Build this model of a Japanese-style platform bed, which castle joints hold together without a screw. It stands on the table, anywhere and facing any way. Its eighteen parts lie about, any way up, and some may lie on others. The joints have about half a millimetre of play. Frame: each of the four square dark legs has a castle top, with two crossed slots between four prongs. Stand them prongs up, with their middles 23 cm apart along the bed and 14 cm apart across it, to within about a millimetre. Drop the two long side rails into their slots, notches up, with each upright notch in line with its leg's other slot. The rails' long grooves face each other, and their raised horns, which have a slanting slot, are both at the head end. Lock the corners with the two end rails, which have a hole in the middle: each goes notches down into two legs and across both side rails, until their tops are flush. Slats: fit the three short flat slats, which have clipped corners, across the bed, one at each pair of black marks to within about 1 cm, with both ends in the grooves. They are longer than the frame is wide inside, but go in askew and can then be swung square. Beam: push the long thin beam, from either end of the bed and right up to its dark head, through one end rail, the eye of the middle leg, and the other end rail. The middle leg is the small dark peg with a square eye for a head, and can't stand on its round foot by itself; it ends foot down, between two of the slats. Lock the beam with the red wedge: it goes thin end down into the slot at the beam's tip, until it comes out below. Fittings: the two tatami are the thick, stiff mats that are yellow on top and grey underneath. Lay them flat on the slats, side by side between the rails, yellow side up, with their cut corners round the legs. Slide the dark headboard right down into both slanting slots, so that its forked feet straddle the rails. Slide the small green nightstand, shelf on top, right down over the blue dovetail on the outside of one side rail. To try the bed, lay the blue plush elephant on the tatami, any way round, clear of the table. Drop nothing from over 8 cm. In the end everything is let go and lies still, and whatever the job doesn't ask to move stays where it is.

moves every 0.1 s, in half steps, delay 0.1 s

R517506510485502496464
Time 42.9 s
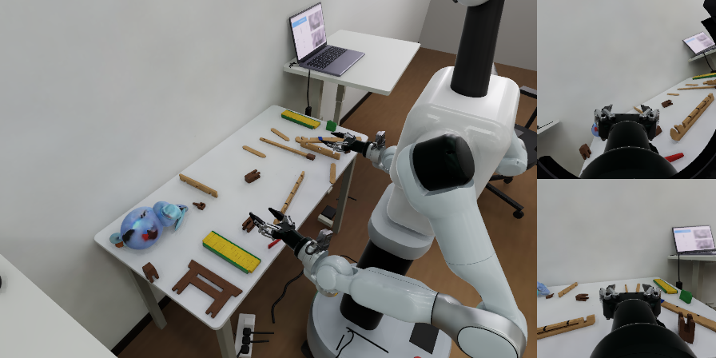C542 R559703544419509559559507580084e696666462 L491688426432496573564545562083e612662322

R532510519470506491464
R538502525469506487474
R537500523468506485492
R538498525471506481500
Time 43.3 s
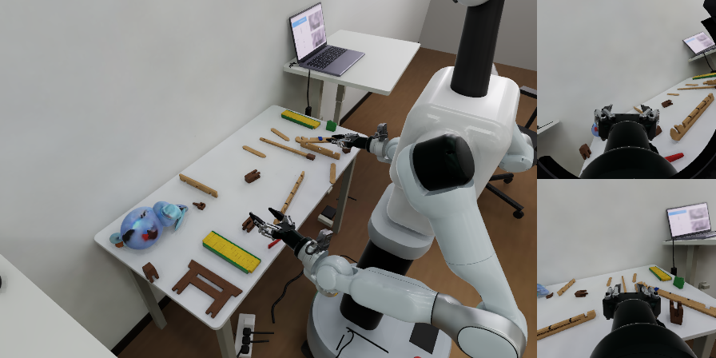C542 R564706547422524558562517576050e700663462 L491688426432496573564545562083e612662322

R536498524472506480500
R534496525472506480500
R532496527474506479500
R529492529477506477500
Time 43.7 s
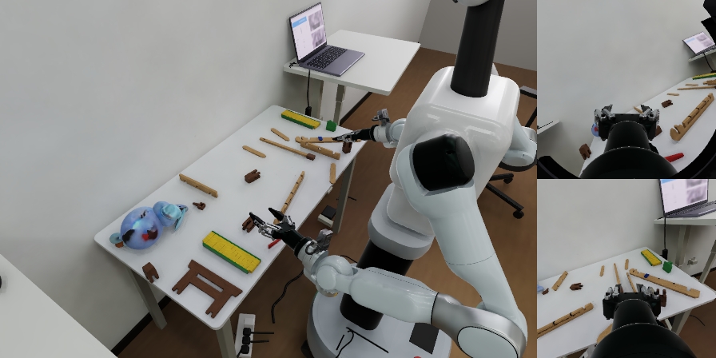C542 R573709551432552551570525567049e702660467 L491688426432496573564545562083e612662322

R526492528477506477500
R525490529480508477500e490496579
R524490532480508477500e499474609
R525496527481504472500
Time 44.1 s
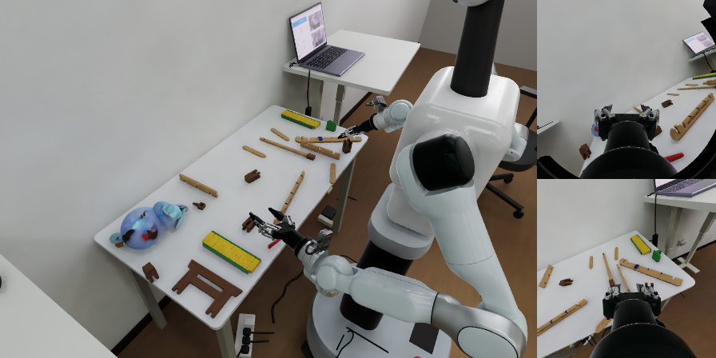C542 R581711554446573543578524557049e700660478 L491688426432496573564545562083e612662322

R525494534484506470500
R525496529484506470500e483440637
R525496529484506470500e474436630
R527500533485508467500
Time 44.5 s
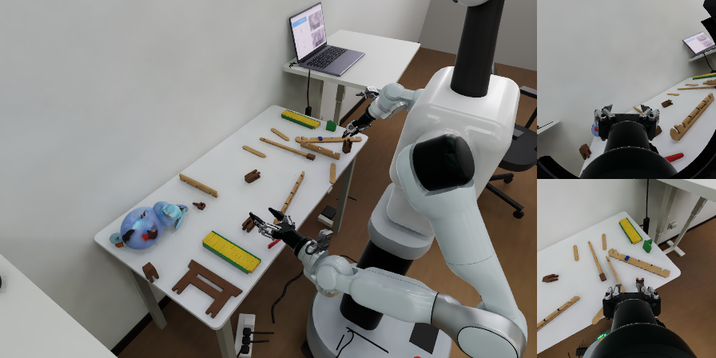C542 R586712557462586534585517550049e699653498 L491688426432496573564545562083e612662322

R522500533486508468500
R508494526493504483500e474436583
R500498522500502493500e491432562
R512510514501500490500
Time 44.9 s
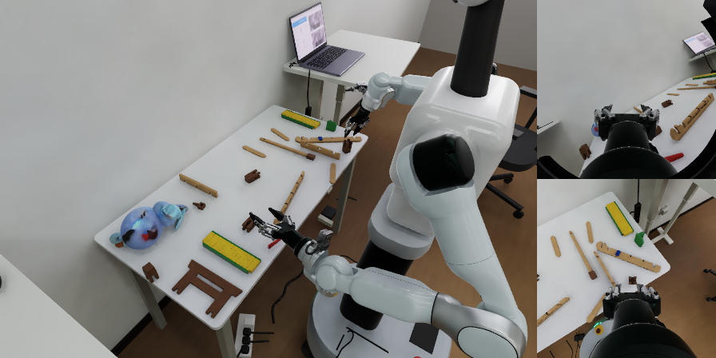C542 R590714560481595525590507544049e692643517 L491688426432496573564545562083e612662322

R511516509499502491500
R506512508e492456532
R503512505498502497500e494446538
R512510511500500493500
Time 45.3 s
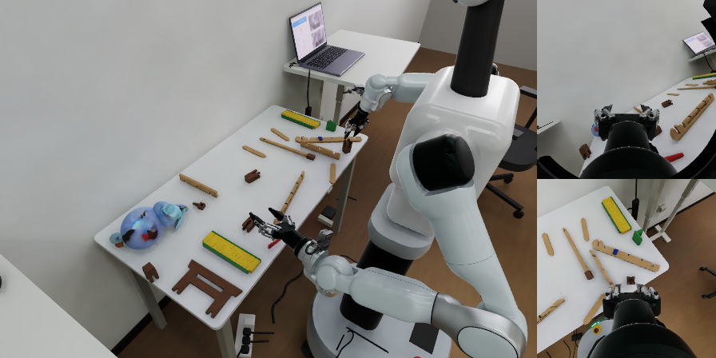C542 R592717561485596524590503543049e691636523 L491688426432496573564545562083e612662322

R508510512499502496500
R502508506e491464523
R501504502e493464522
R506496508
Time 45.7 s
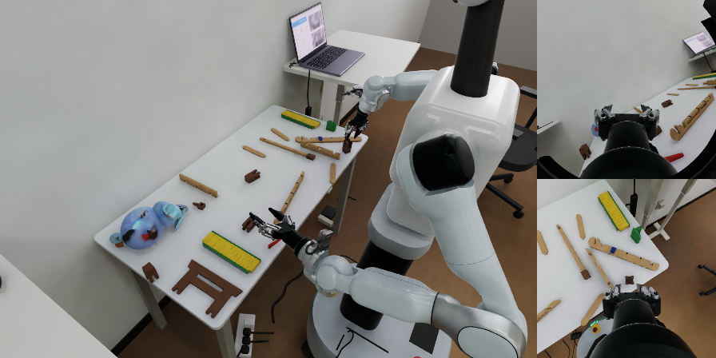C542 R592719562487597523591502541049e689631527 L491688426432496573564545562083e612662322

R502496506
hold
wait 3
R498526504499498498500
R496546508
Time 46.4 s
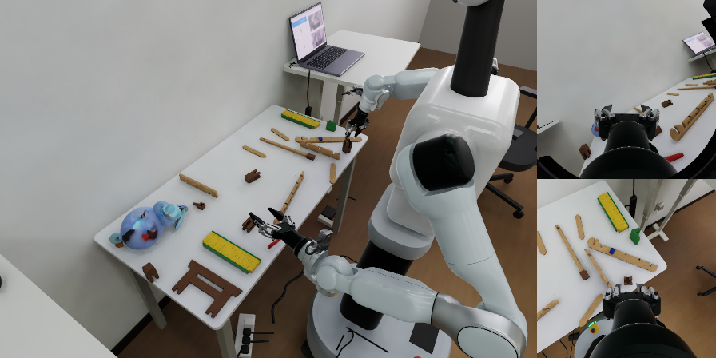C542 R593719563489596524591500542049e689628529 L491688426432496573564545562083e612662322

R492546503500498500500e486514504
R491536501e487500509
R497528507
R498524508
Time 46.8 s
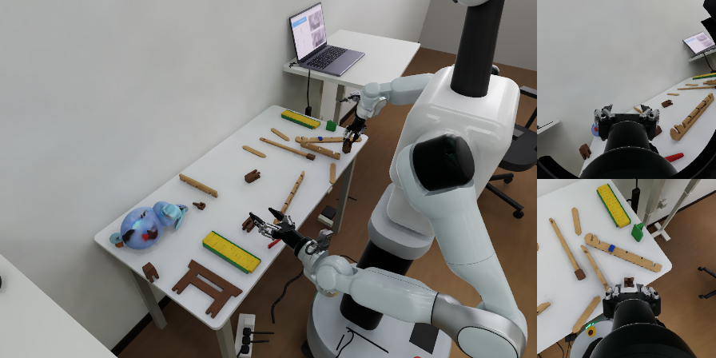C542 R592727564489597524590500544049e687631529 L491688426432496573564545562083e612662322

R496524501
R497520499e491494508
R497518499e492488513
R501508504
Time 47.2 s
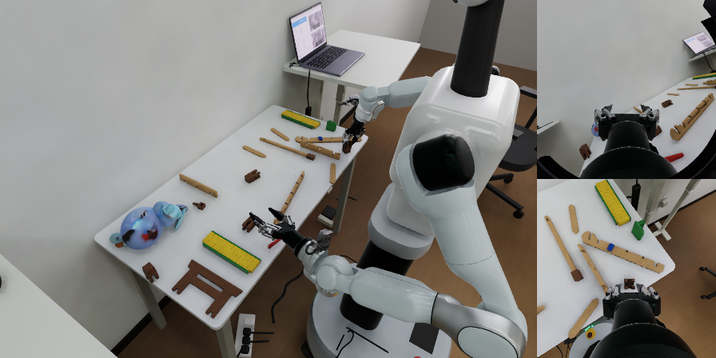C542 R592732565488597523590500544049e686633529 L491688426432496573564545562083e612662322

R499506506
R499510503
R498514501e493496507
R499510498e493494507
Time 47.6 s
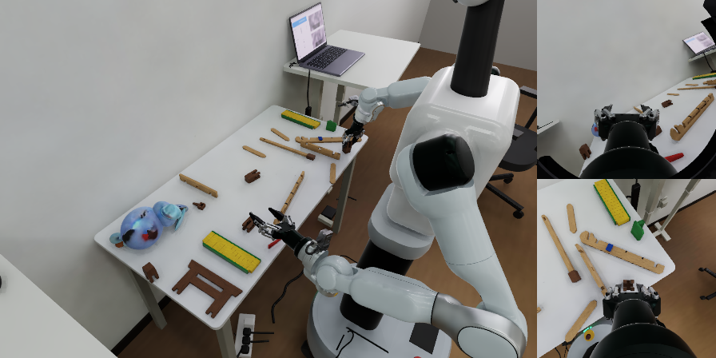C542 R592733566489596524590500544049e685632530 L491688426432496573564545562083e612662322

hold
R498498501500500500460
R498500501500500500460
R500500500500500500462
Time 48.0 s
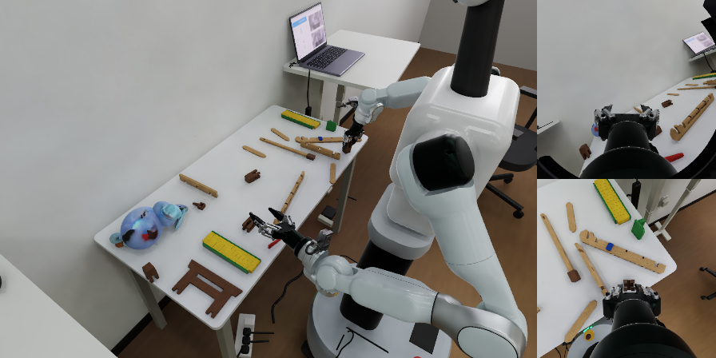C542 R592734566489596524590500544034e684631531 L491688426432496573564545562083e612662322

R501502497500500500471
R501502497500500500471
R499500498500500500471
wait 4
R494472492 L496510508495512496464
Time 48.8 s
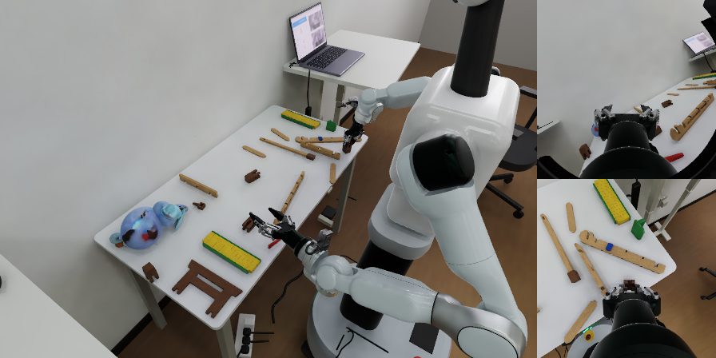C542 R592734566489596524590500543030e684631531 L491688426432496573564545562083e612662322

R489442488498498501490 L493522514489522491464
R488440496 L487518509490518492474
R477452487503494501490 L489516509491516494492
R464464464502492499490 L492520513490520492500
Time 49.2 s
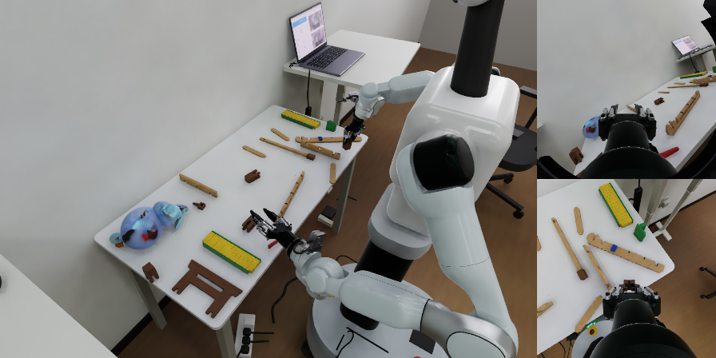C542 R590727563488597522590501544030e685627532 L490691428440503580572544553049e604661317

R448464448501490502490 L489520512490520492500
R462478465499494503490e482502509 L492512506495512496500
R462490461498494504490e478508510 L492514506494512494500
R459492460501492502490 L492520510490518492500
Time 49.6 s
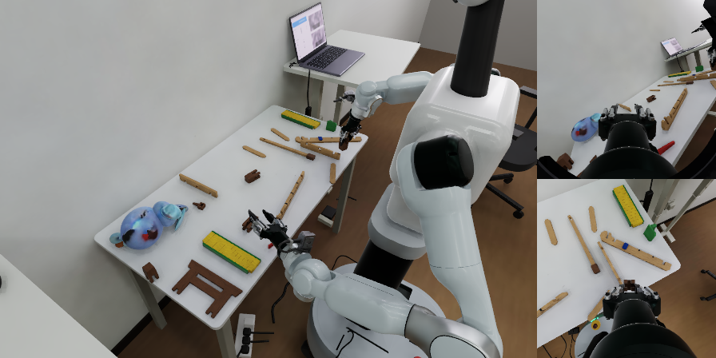C542 R584722555488597522587500549030e681631532 L489695431451511587581543540048e593660313

R445492443501490502490 L488518511490520492500
R459498457498494501490 L492512506495512496500
R457498457498492504490e468514510 L493516507492512496500
R454498454501492502490e461512514 L496522512492518491500
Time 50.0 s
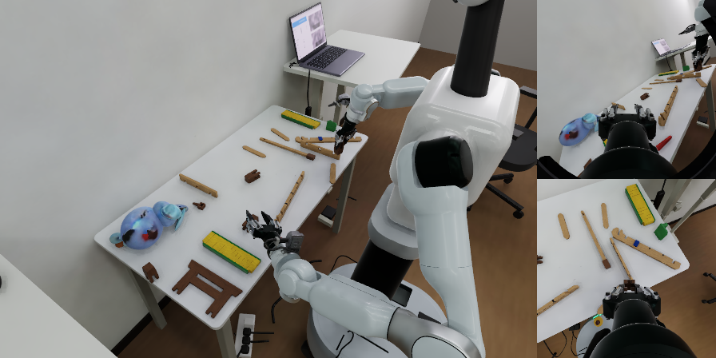C542 R576721546487597522585500553030e676638532 L487698432462518591587541528048e584659310

R445494443501490502490 L487518513490520492500
R455492462499492503490 L490514507492512496500
R459494460499492503490 L490514507495512496500
R457498454500492500490e455514511 L495520511493518493500
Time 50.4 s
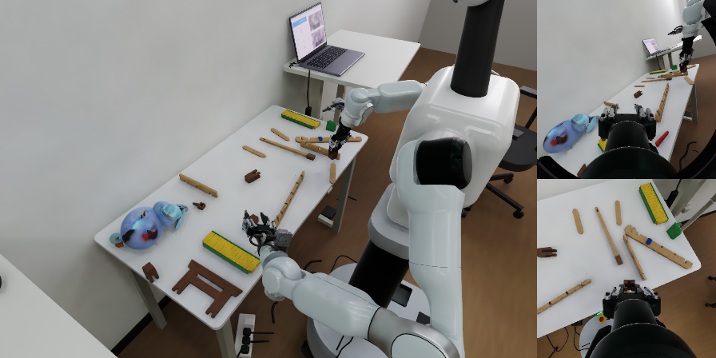C542 R569721537486597521582500557030e669642534 L486701435474524593591538516048e574659310

R445498436498490501490e443516512 L488520511490520492500
R459492465501492502490 L488512508494512494500
R458492463501494504490 L490514507494512494500
R455496455501492502490 L494522509490516492500
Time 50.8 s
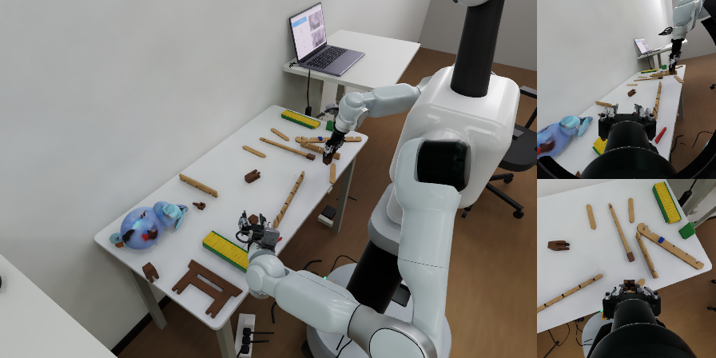C542 R562721529485597520579500561030e662645535 L485704436485529594594534505048e565658311

R445498436498490501490e435512507 L485520510490518492500
R458498456498492501490e449490517 L488512508494512494500
R460494466501492502490 L488514508494512494500
R454494461501494502490 L492518510492518491500
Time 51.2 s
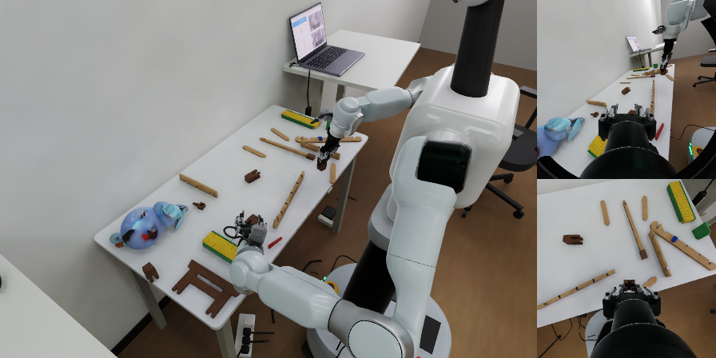C542 R554721519484597519575500566030e651647536 L484708439498535593595529491048e555659315

R447498442499490503490 L486520512490520492500
R460498459499492503490e449490510 L486512507493512497500
R463506460500494500490e444484514 L487514506494512494500
R457510464503492501490 L492520510492518491500
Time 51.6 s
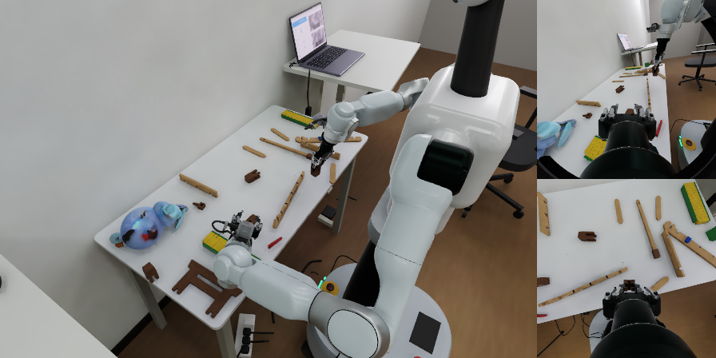C542 R547722509482597518572501569030e642650535 L483711440511540591595523478048e546660321

R450512451501490502490 L486518514492518491500
R469538465e456502496 L484520516489520491500
R486558486e475494502 L486524514489520491500
R499562506 L483518514492518491500
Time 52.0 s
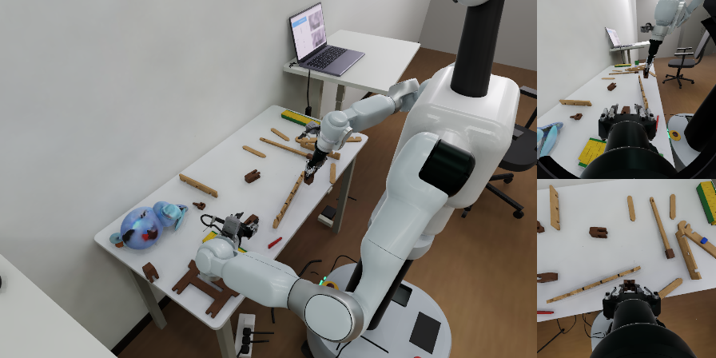C542 R540727502480597517569501573030e633650535 L482715443527545585592515463048e536661330

R499536506 L490512507495510496500
R501514502 L488518511491516494500e447480543
Re487478513 L492528513488526489500e425474572
Re485472517 L486518512491516494500
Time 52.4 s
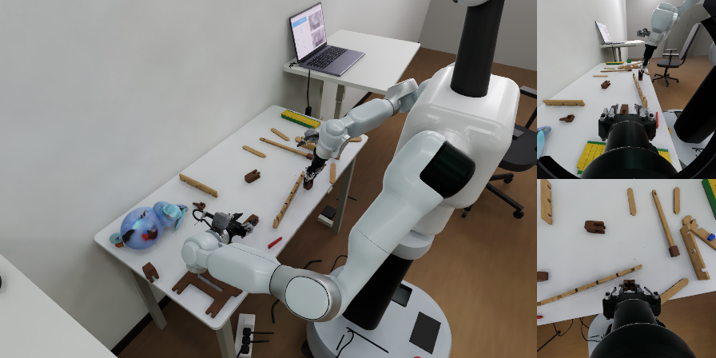C542 R540733502481597517569500573030e632650535 L481719445541548578586507450048e527660339

R498498511 L487518506495506496500
R499500506 L494524499
L496522505498504497500e476482518
Re486472514 L497518502e475478512
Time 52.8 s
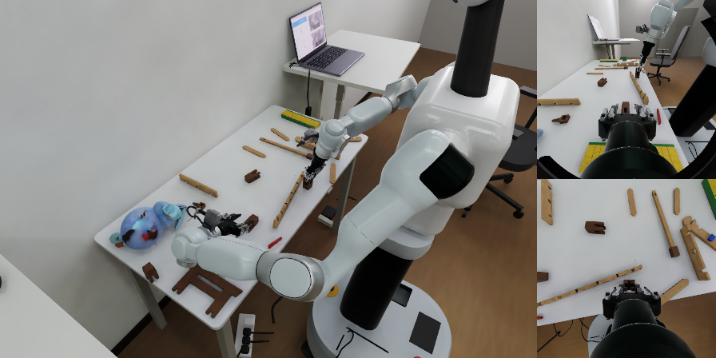C542 R540733502481596518569500573030e630648536 L479722446546549574584504445048e520658348

Re482468517 L494518499496504501500
R497496507 L496518498
L499516503499502498500
L498516501e481486515
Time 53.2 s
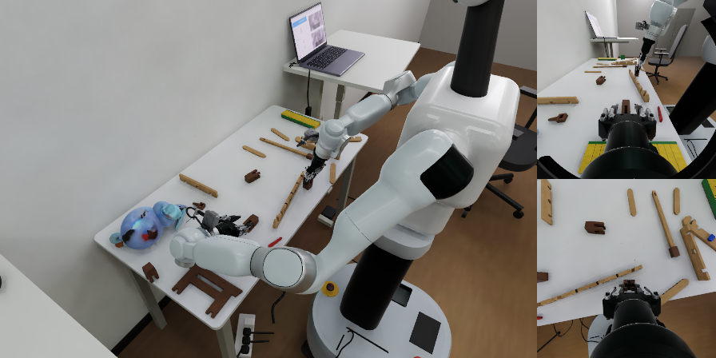C542 R540733502481596518569500573030e628644538 L479725447549550572582502443048e516655351

Re488480511 L498508501e484484508
Re489480509 L498506494
R501498504 L498502497
hold
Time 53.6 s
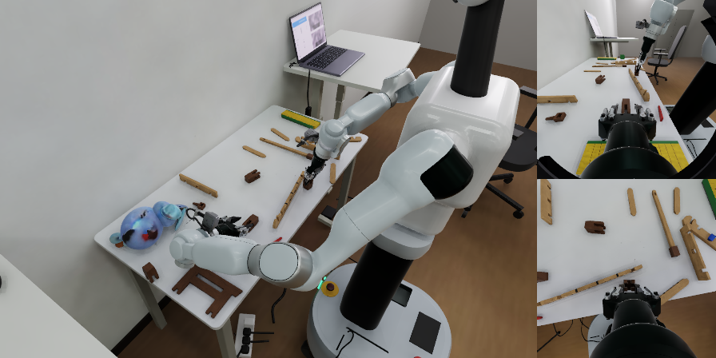C542 R540733502481597518569500573030e627642539 L479727447549549572582502443048e515654352

hold
hold
hold
hold
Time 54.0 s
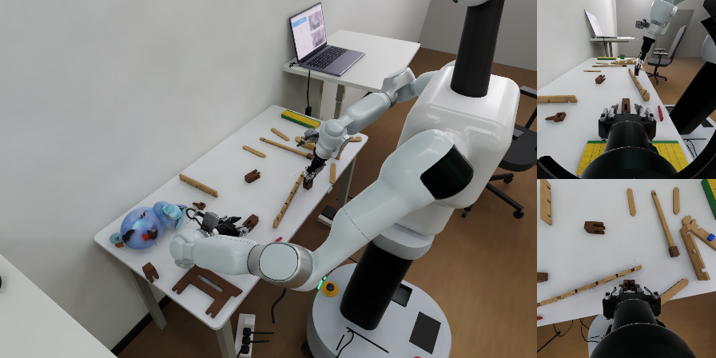C542 R540733503481597518569500573030e627642539 L479727447549549572582502443048e515654352

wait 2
R499502498
R498506497
R499506498
R499504498e487484506
Re487484506
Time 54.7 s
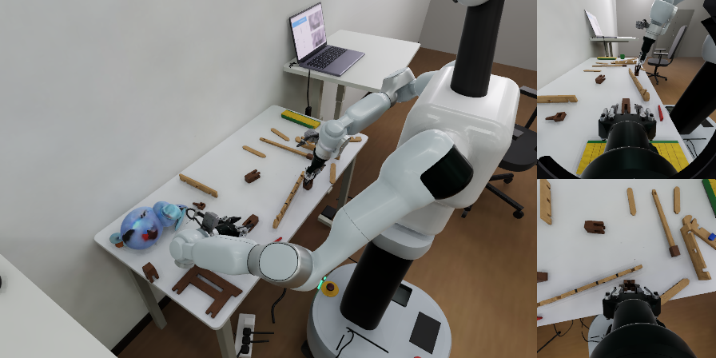C542 R540734502481597518569500572030e627642539 L479727447549550572582502443048e515654352

R498500504
hold
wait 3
R497500499500500500514
R499500498500500500513
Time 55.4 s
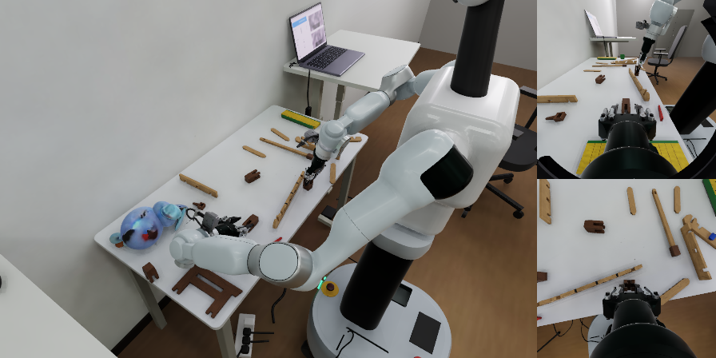C542 R540734502481597518569500573030e626640540 L479727447549550572582502443048e515654352

R500500500500500500511
hold
hold
hold
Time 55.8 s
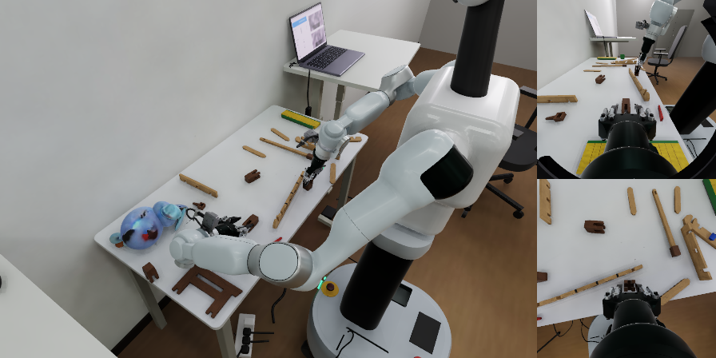C542 R540734502481597518569500573041e625640540 L479727447549550572582502443048e515654353

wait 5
R503486498 L507516514500502500500
R504470495 L515530529
R502460496 L523536535
R499458498 L521536527
R502458499e491464516 L517530518e494498516
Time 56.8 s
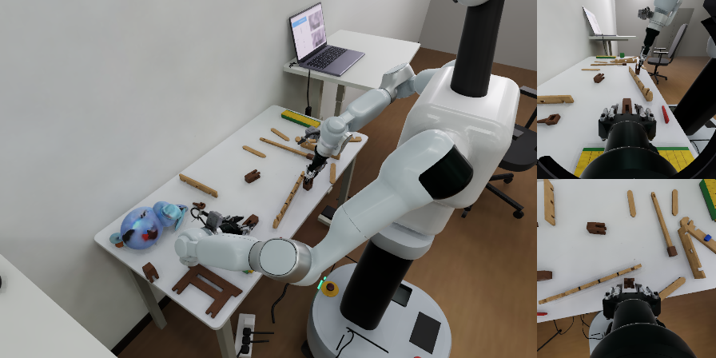C542 R541729501481597518569500573041e626638541 L481732452549550571582502442048e515656356

R502458499e487458516 L513522513e491494511
R498456501 L507512503
R498458501 L500502500
R500474500 L501498504
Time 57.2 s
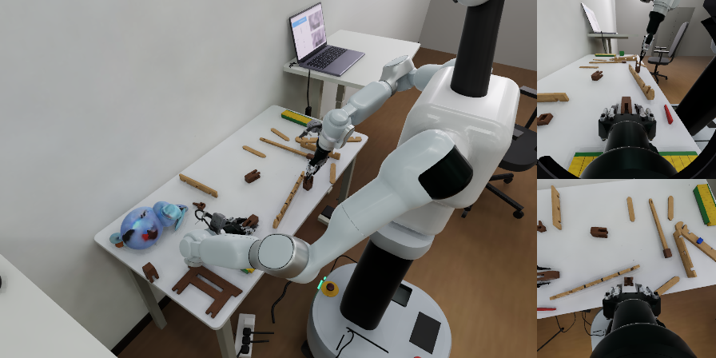C542 R542721500481597518569500573041e624632543 L483736453550550571582501442048e514656358

R498478501e488464511 L501498504500500500460
R499478503e485456513 L502498503500500500460
R494474506 L502498503500502500462e490488499
R493478504 L502500499500502500471e490486499
